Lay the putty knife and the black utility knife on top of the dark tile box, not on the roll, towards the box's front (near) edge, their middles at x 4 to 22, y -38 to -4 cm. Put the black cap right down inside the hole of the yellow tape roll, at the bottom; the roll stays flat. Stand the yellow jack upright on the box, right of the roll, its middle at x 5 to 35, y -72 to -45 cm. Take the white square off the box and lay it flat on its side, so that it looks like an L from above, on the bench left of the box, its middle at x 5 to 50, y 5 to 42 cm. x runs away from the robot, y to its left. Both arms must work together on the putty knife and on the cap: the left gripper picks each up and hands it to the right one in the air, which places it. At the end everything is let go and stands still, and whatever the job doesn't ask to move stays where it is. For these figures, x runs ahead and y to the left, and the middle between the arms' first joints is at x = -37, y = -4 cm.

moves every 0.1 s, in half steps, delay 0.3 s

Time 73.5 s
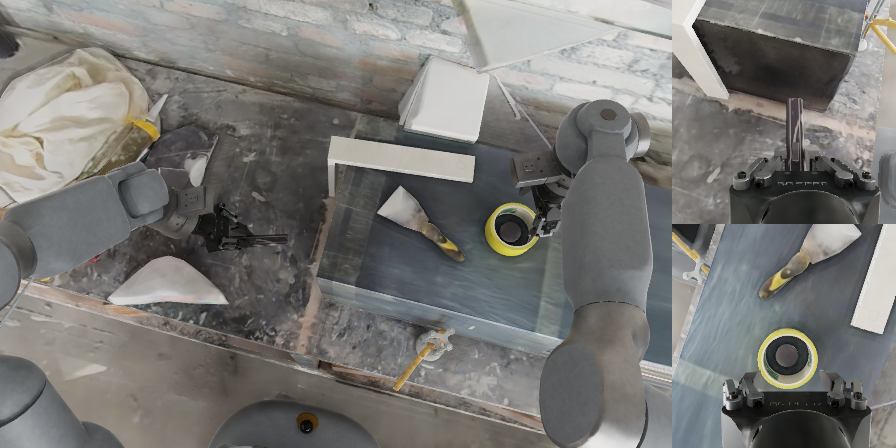C572 R585744336499600499489500599071e569646252 L462775336550587498501498400022e399640285

L569424473502530499490
L577432469502530499490
L580438466501530498490
L562456475501522498490e507500502
L540474487502514499490e494506508
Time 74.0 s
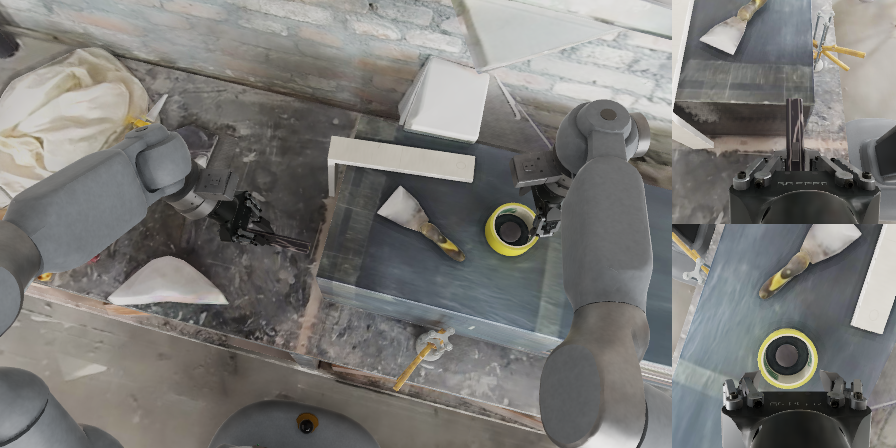C572 R585744336499600499489500599071e569646252 L475754330548587485474497403022e404634278

L526484489502510499490
L524486489501508498490
L518488491500506500490
L515490494500506500490e490508509
L514492496e484510510
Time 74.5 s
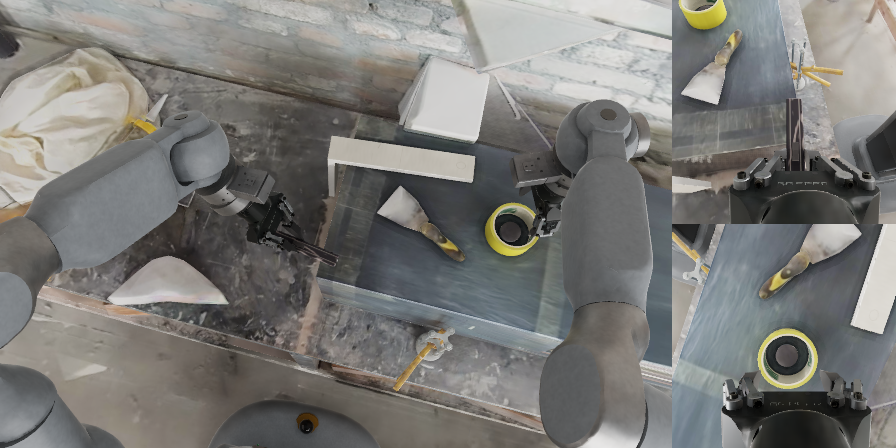C572 R585744336499600499489500599071e569646252 L487746325546586479460499408022e407634279

L512492497
L509492495499504498490
L509494495
L510494497500504500490
L508496498e491506506
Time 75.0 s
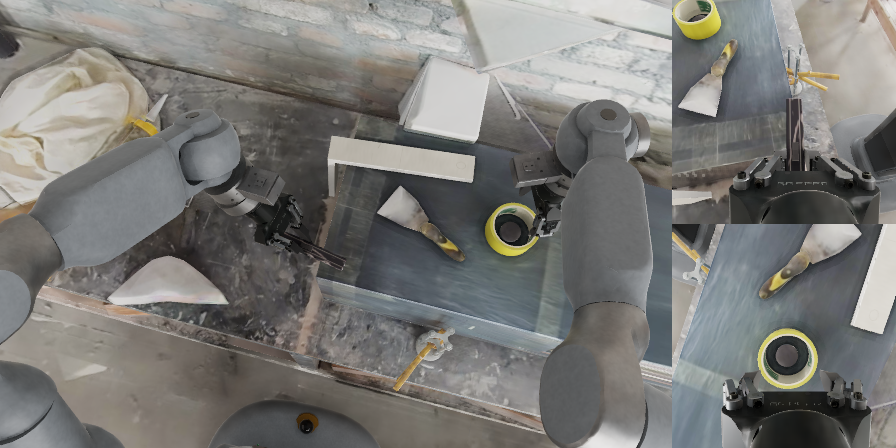C572 R585744336499600499489500599071e569646252 L491744323545586477457499410022e406635280

L504496499e487506506
hold
hold
hold
hold
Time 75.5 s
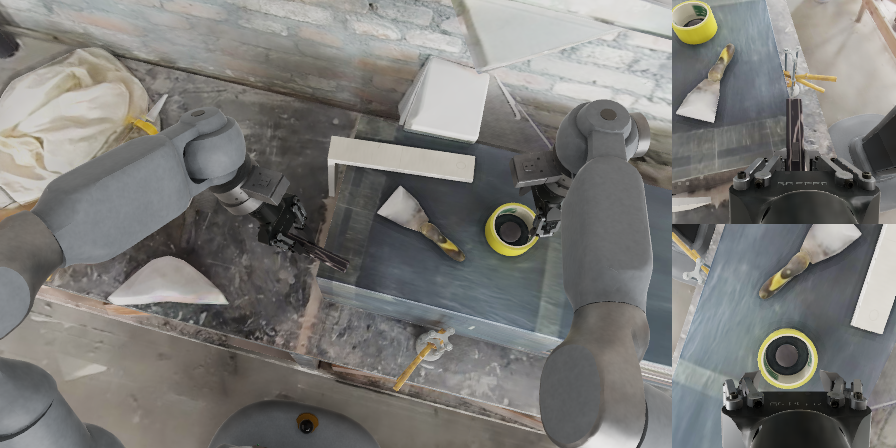C572 R585744336499600499489500599071e569646252 L492744323544586476455498411022e406636281

L529508499
L557518497
L573526495
L549518499e517520526
L548520500502496499490e509522527
L558526501501490498490
L568534492500488500490
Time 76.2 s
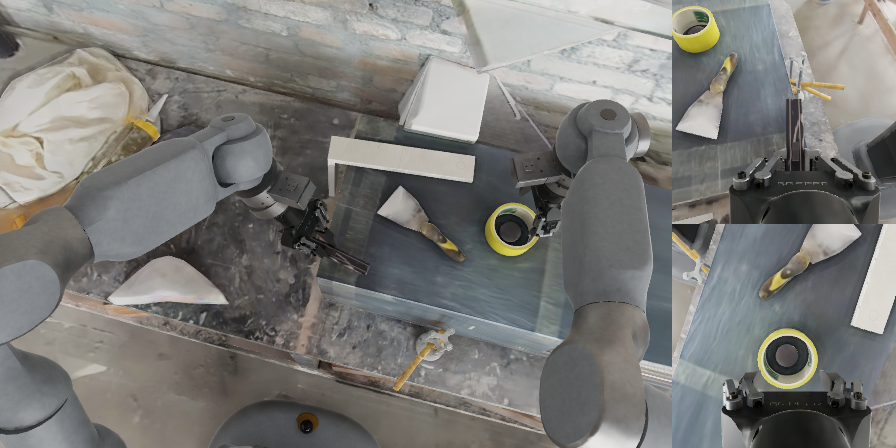C572 R585744336499600499489500599071e569646252 L502747322544586476455498411022e413637285

L546526494498492501490
L541532497500492500490e506530531
L546544502500488500490e504540540
L554552492498488499490
L536534495500492500490
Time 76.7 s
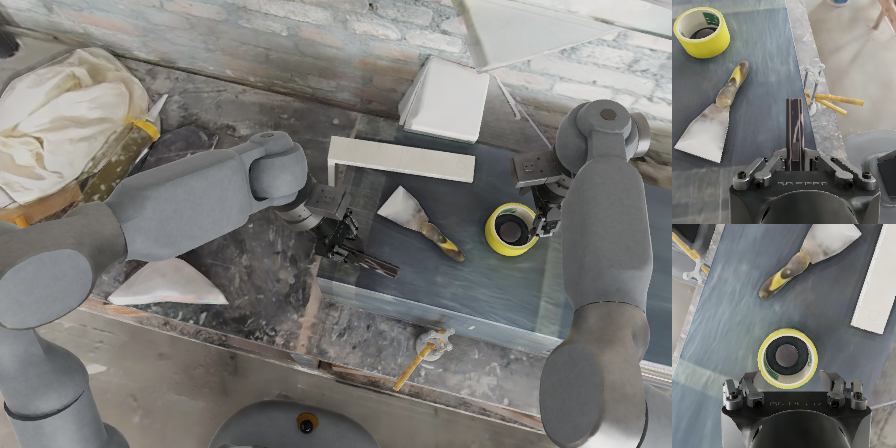C572 R585744336499600499489500599071e569646252 L515754322546587480462499408022e418641290

L514530498
L504534499e485536529
L499534496e478540533
L503520495
L503508497499500498520
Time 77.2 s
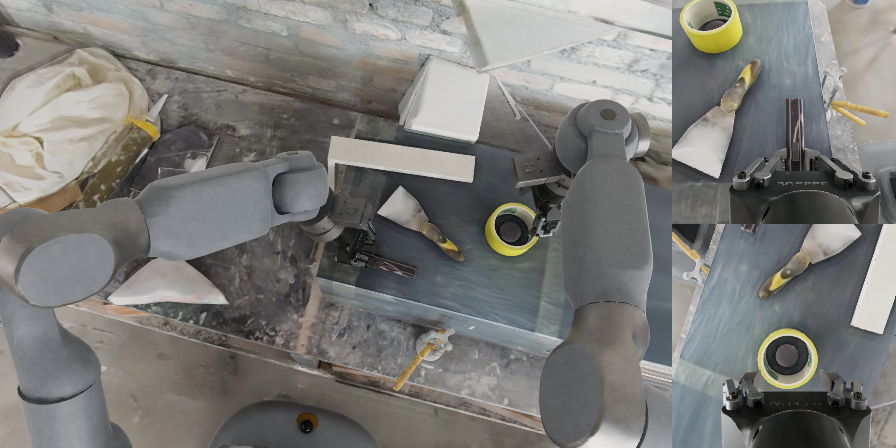C572 R585744336499600499489500599071e569646252 L523763322547587484468500405022e421648296

L501504498500500500520
L499502498500500500517
L499502498500500500506
hold
hold
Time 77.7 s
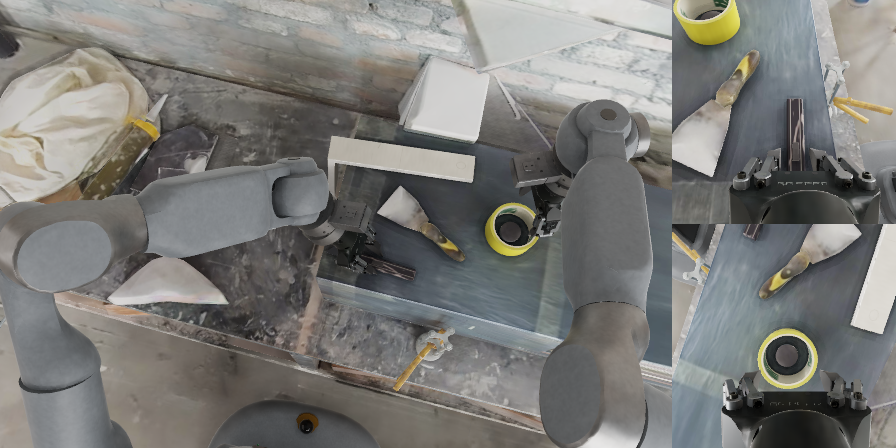C572 R585744336499600499489500599071e569646252 L523767322548586484469499405037e418652300

hold
L496460499
L492416500
L494414508512510505500e482466470
L494442510523518510500e499470473
L490456511528522513500
L484458510528522513500
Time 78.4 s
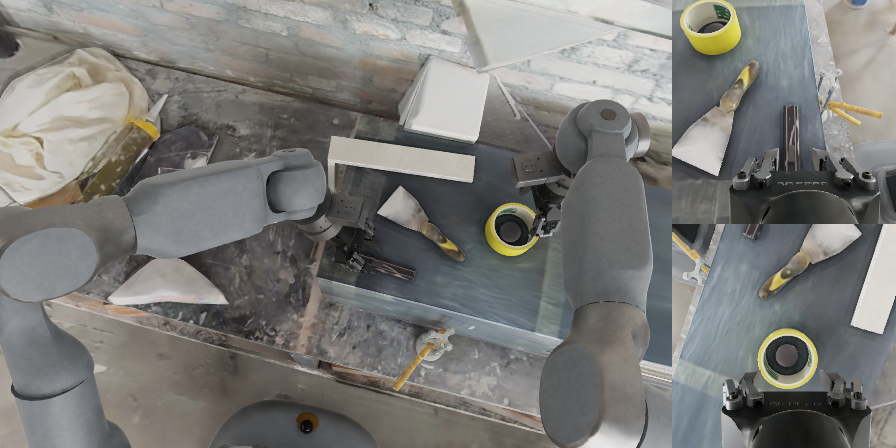C572 R585744336499600499489500599071e569646252 L521758321546587484467500405040e416648296

L479466514528522513500
L474472517527522516500e498480478
L468478521527522516500e492486484
L470478520526522514500
L466482521526522514500
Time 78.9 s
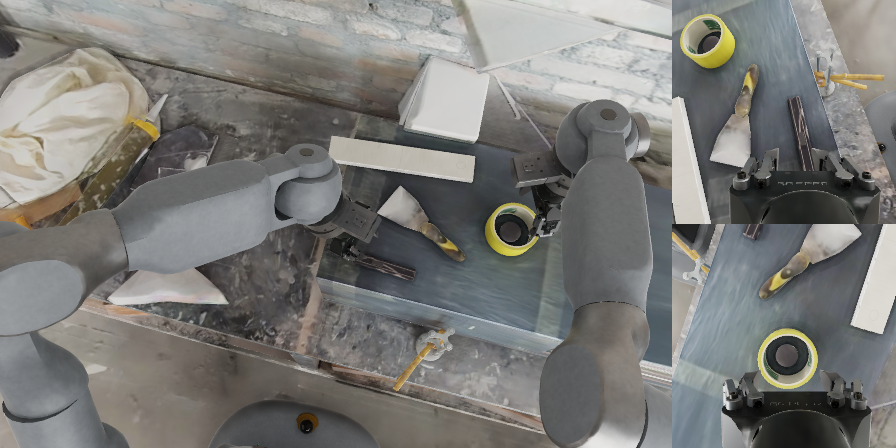C572 R585744336499600499489500599071e569646252 L517747325534594499449517416040e417640288

L464488522527522516500e489486480
L462490522527522516500e484490486
L466488519526522514500
L466488521528522513500
L462490522527522516500
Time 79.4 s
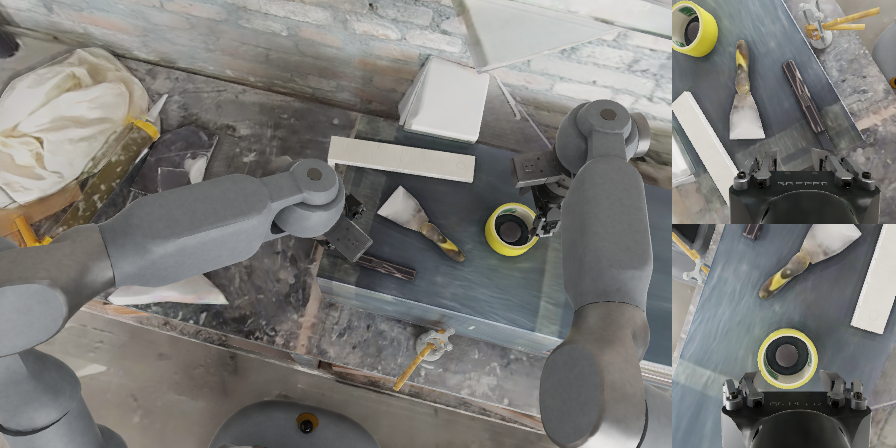C572 R585744336499600499489500599071e569646252 L509742332523596518431529434040e416636283

L462492520527522516500e477492485
L462490522527522516500e471496491
L463490518526522514500
L465486517526524514500
L461488519527522516500
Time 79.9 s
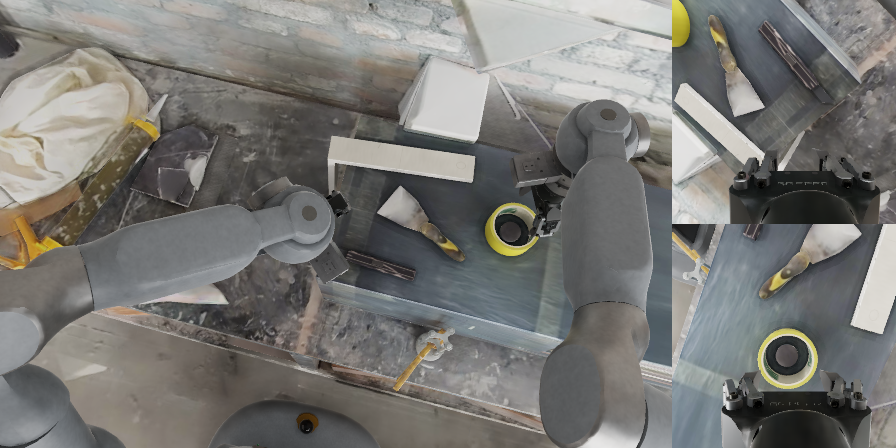C572 R585744336499600499489500599071e569646252 L500738339516591538416533457040e412632277

L461488519527522516500
L461488519527522516500e469496483
L460486519526522514500e465500486
L463486516524520514500
L463484516527520516500
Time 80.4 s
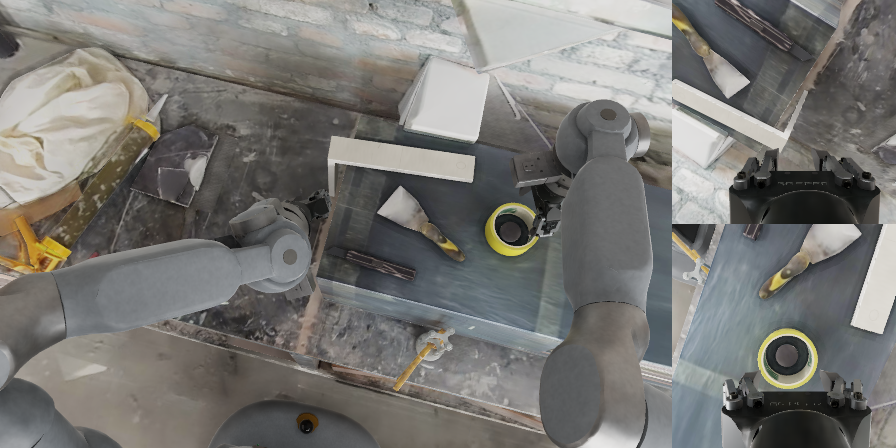C572 R585744336499600499489500599071e569646252 L492734345516581557406529484040e407629271

L463482516527522516500
L460484515527522516500e469496475
L463482516526520514500e469498477
L464484514524520514500
L464480514527522516500
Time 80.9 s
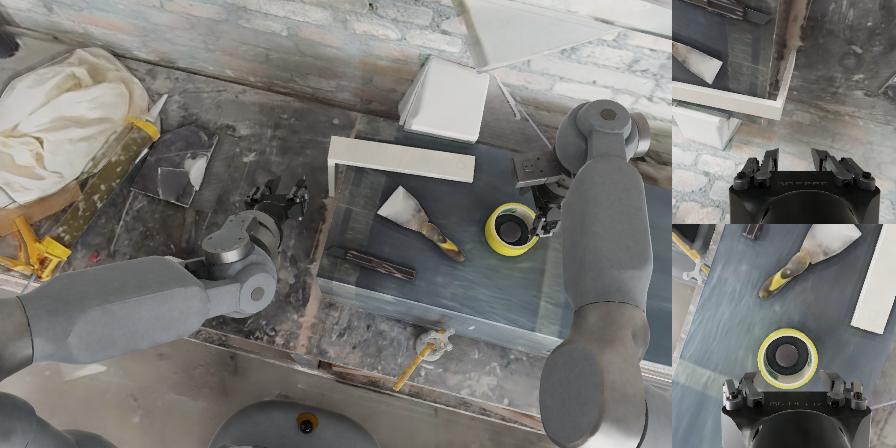C572 R585744336499600499489500599071e569646252 L483728350519566572402518510040e401627264

L463478516526522514500
L475492507513510509500
L486502502
hold
hold
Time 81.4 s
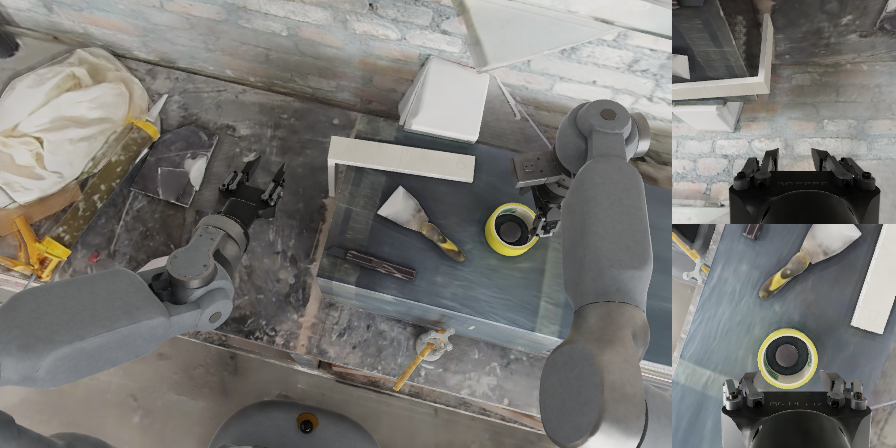C572 R585744336499600499489500599071e569646252 L476723355527551582405501531040e395626258

hold
R486504516501502502500e499508511
R443516557505506511500e499528533
R382534602510514522500e498554561
R336546629511522534500e498580577
R308548634510528545500e495600584
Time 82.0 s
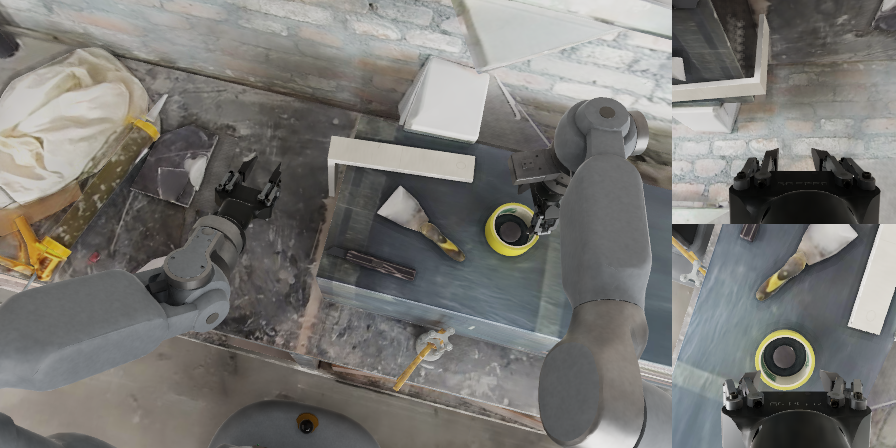C572 R583745339497600500491499600071e568648255 L475723355526551582405500530040e395626258

R311544621506534552500e494608578
R334536598499534552500e491606567
R374526571495530543500e491592550
R424514543495520528500e494562531
R470504520497508513500e497528513
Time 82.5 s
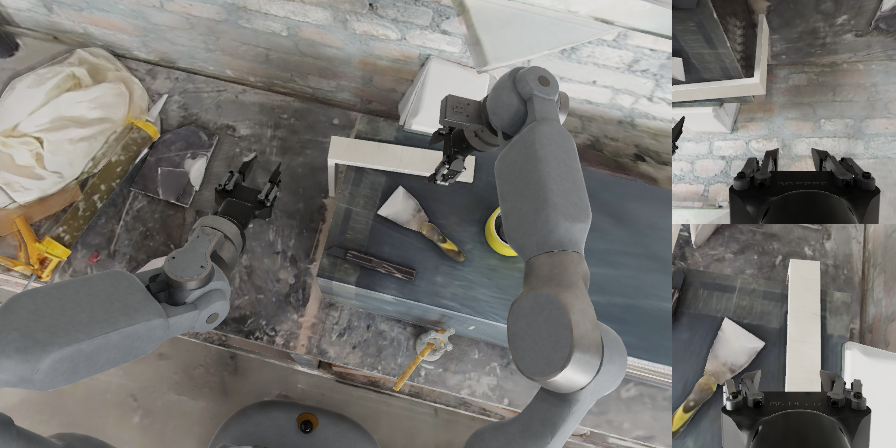C572 R541755368465593511517494598071e567667271 L475723355526551582405500530040e395626258

R496498507
hold
hold
hold
R480522501500488500500
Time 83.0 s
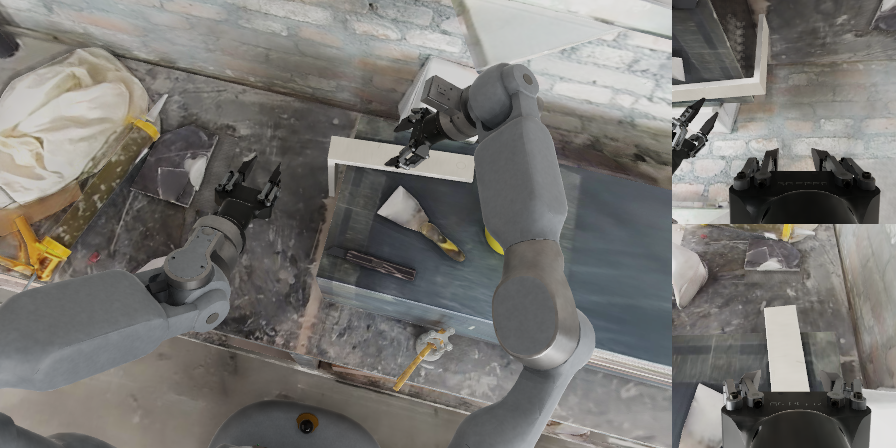C572 R528757375451586514528501596071e566680278 L475723355526551582405500530040e395626258

R459546503500476500500
R461548502500480500500
R478534504500492500500
R491522506
R489522505
R490522501
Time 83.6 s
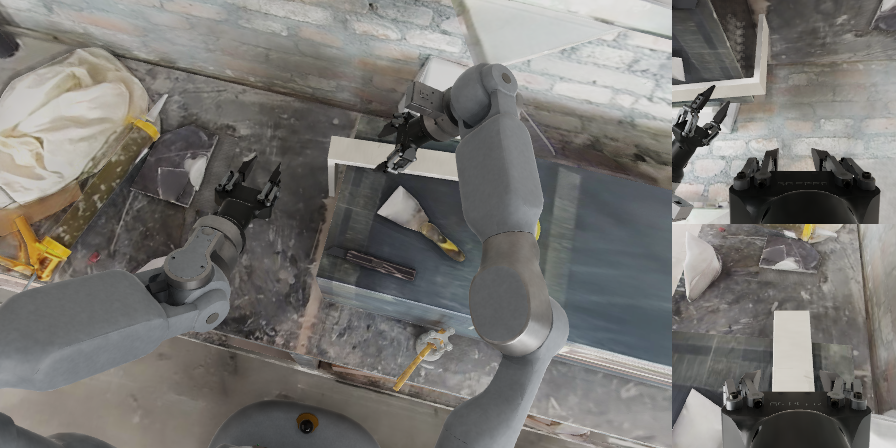C572 R521764375450586508517501599071e561685282 L475723355526551582405500530040e395626258

R494512502500500500460
R498504499500500500460
R500502500500500500460
R499502498500500500460
R500502500500500500460
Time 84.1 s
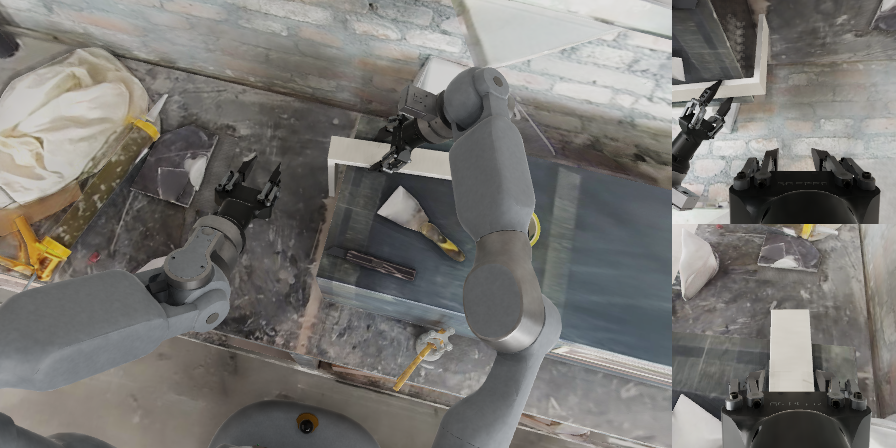C572 R520768376450586508517501599055e559687283 L475723355526551582405500530040e395626258

R500502500500500500460
hold
hold
hold
R500496500
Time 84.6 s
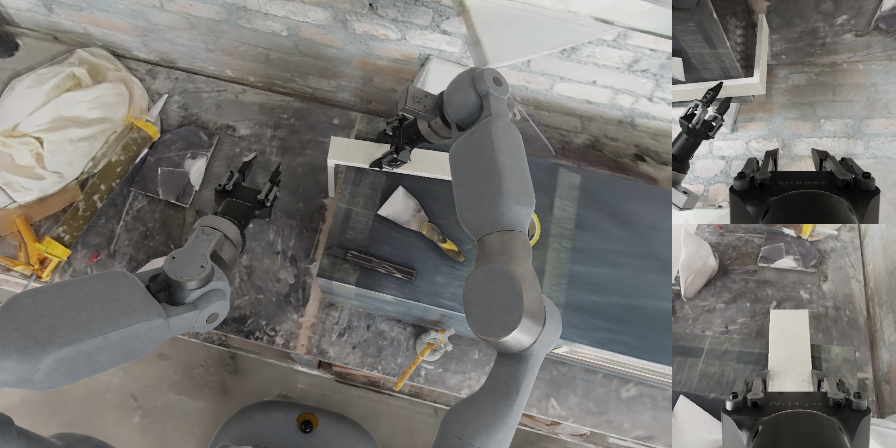C572 R519768376450586508517501599048e559687283 L475723355526551582405500530040e395626258

R499490498
R500478500
R500466500
R485432498
R467402492502504499490
R452388484502506501490e518432468
R451392480504508501490e524434465
R452396474503508503490
R451396472502508501490
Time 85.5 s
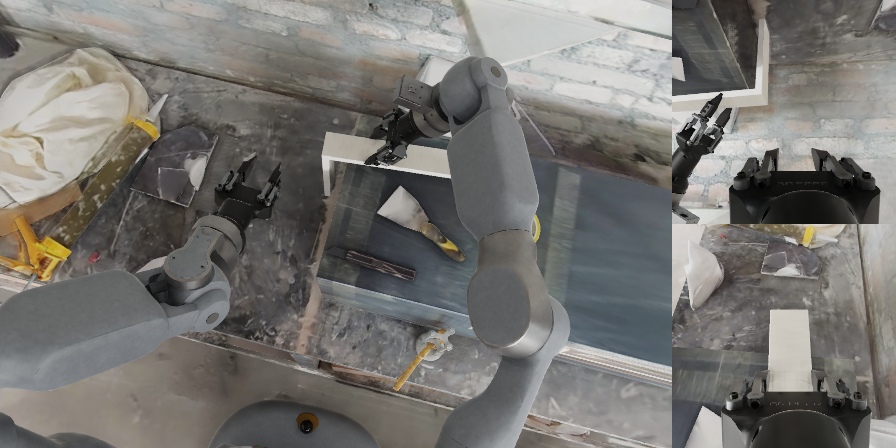C572 R516756374451587508519502598048e560680281 L475723355526551582405500530040e395626258

R453396471502508501490
R453396471502508501490
R453398471502508501490
R452398469504508499490
R472434481
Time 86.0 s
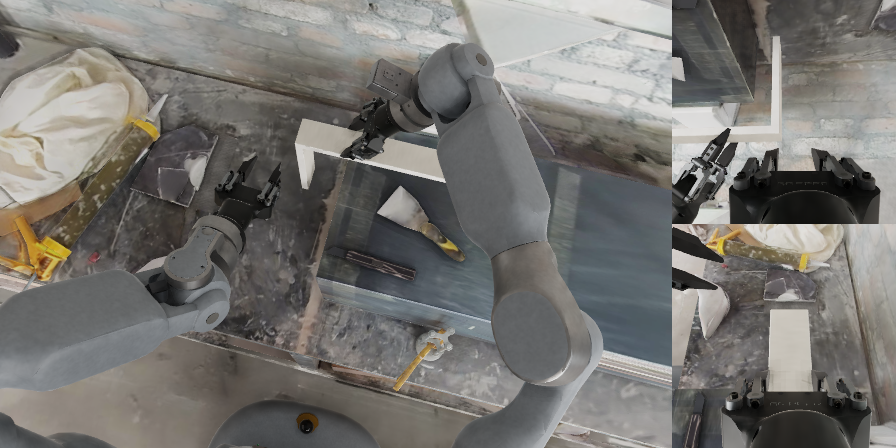C572 R505734367451586512528502596048e563665273 L475723355526551582405500530040e395626258

R488468493
R501494502
R501494502
R501492502
R501490502
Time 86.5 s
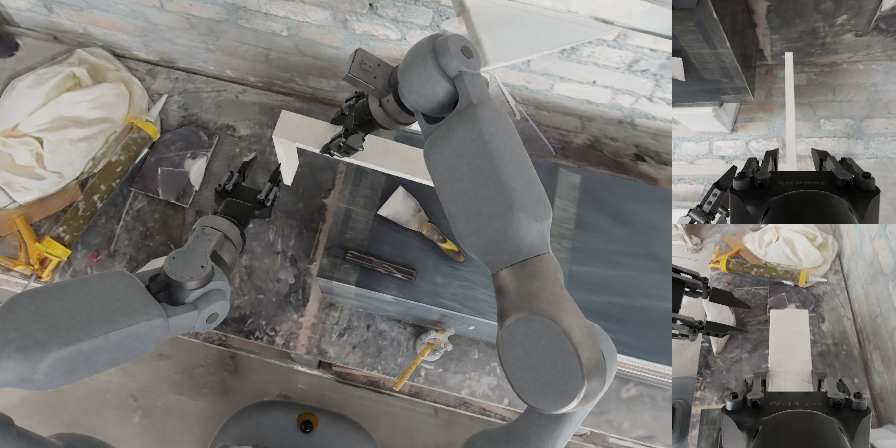C572 R497720363452586515532501595048e562656267 L475723355526551582405500530040e396626258

R501490502
R501490502
R501490502 L510516522
R501490502 L520532544
R501492502 L522538550
R501494502 L512520530
R500496500 L511514526e503516534
R500496500 L512518528499500498500e502520539
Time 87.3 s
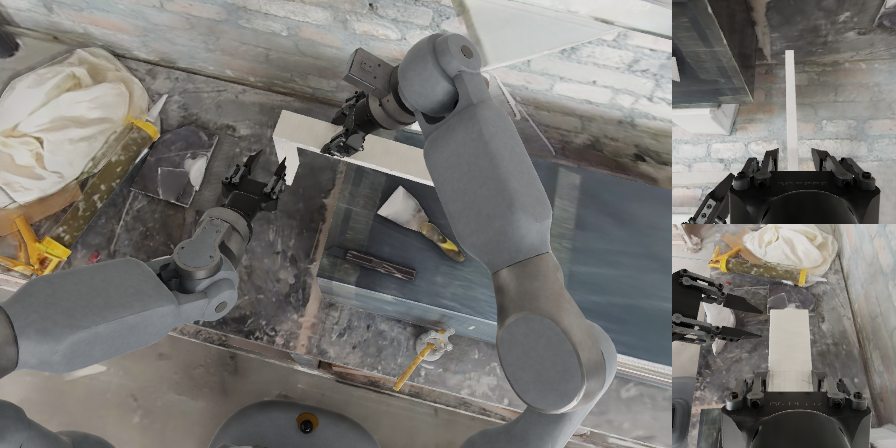C572 R498719363452587515532501595048e561656267 L477727360526551582405500530040e399627263

L512520528
L510514522
L509510518
L506510515
L506508513e492516523
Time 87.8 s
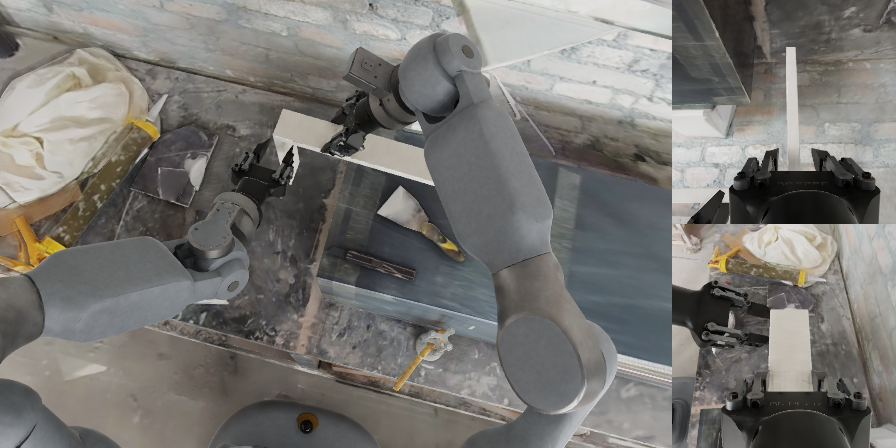C572 R498719363452586516532501595048e562656267 L479731367526551582405501530040e402631272

L505508511e488518524
L506508509
L505506505
L503504505
L503506505
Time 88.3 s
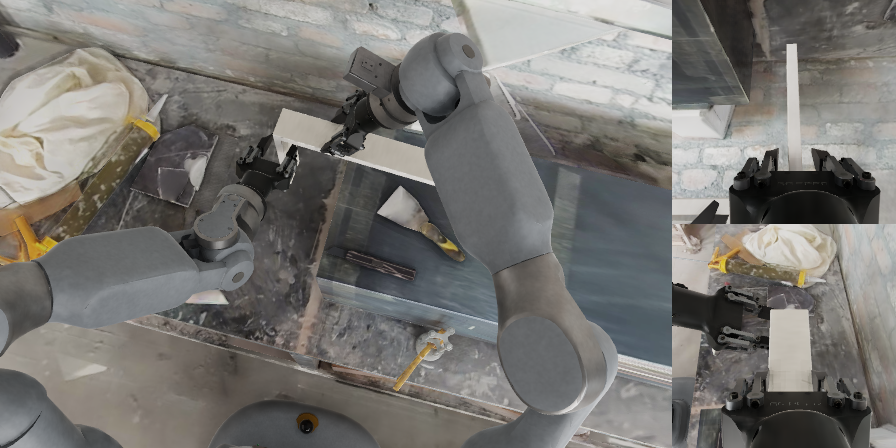C572 R498719363452586516532500595048e562656267 L481733370526551582405500530040e403633276

L503506505
L502504501499500498460e492510510
L502502499499500498460e492508508
L502502499499500498471
L502502499500500500489
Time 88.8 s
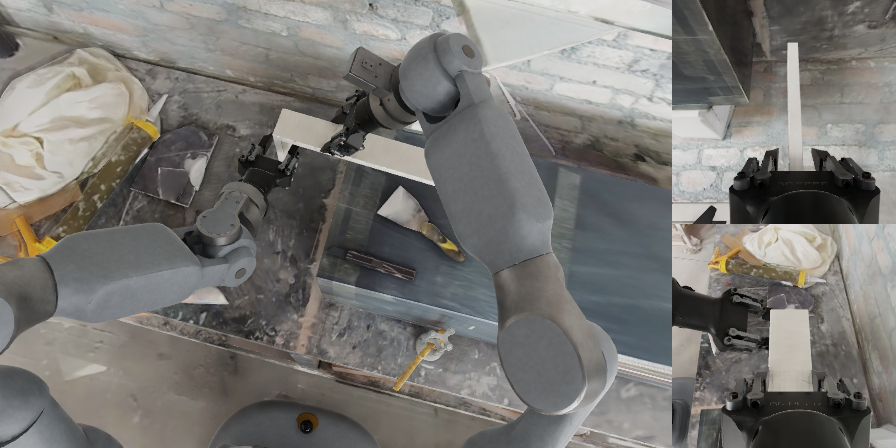C572 R498719363452586516532500595049e562656267 L481734372526551582405501530035e403634278

L501502498500500500489
L499502498500500500490
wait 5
R500500500500500500524
R500500500500500500524
R500500500500500500521
